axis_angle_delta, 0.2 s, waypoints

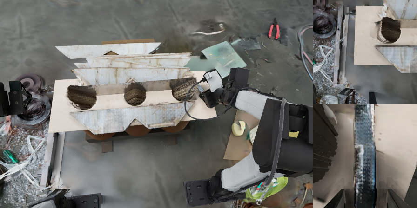R 374 -299 14, 52 23 -82, 41 -91 0, 40. L 269 295 311, 46 0 -89, 1 -100 0, 98. Camera 50 -9 724, 38 -10 -92, -12 -99 6

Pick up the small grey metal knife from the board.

right position: -0.2 0.2 -1.0; rotation: 0.03 0.98 -0.17 0.8; gripper: 4.0
